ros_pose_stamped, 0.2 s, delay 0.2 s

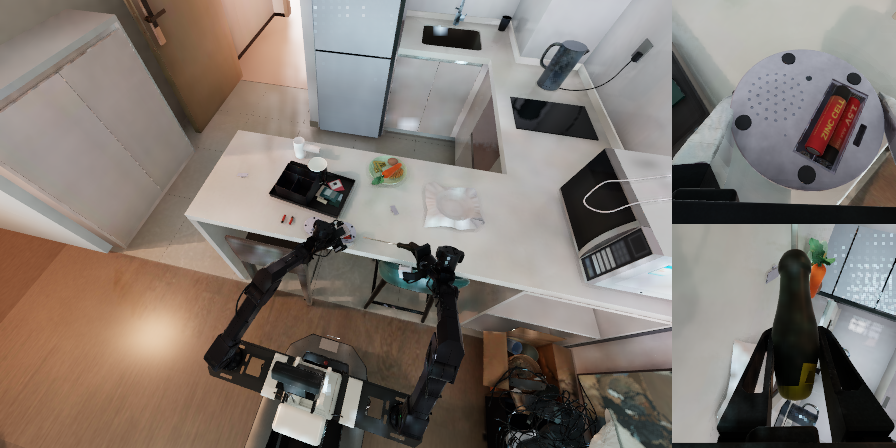R 527 -232 147, 72 53 -46, 29 37 88, 28. L 569 32 56, 74 -49 -46, -65 -68 -34, 88. Camera 26 -81 1023, 51 14 -85, 28 -96 0
right_pose: {position: {x: 0.5272, y: -0.2322, z: 0.1469}, orientation: {x: 0.336, y: 0.785, z: 0.448, w: 0.264}}
right_gripper: {position: 0.0282}
left_pose: {position: {x: 0.5686, y: 0.0324, z: 0.0557}, orientation: {x: 0.756, y: -0.398, z: 0.518, w: 0.048}}
left_gripper: {position: 0.0885}

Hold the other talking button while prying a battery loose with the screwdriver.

right_pose: {position: {x: 0.5285, y: -0.2314, z: 0.1454}, orientation: {x: 0.337, y: 0.787, z: 0.447, w: 0.260}}
right_gripper: {position: 0.0000}
left_pose: {position: {x: 0.5681, y: 0.0783, z: 0.1007}, orientation: {x: 0.774, y: -0.334, z: 0.537, w: 0.025}}
left_gripper: {position: 0.0473}
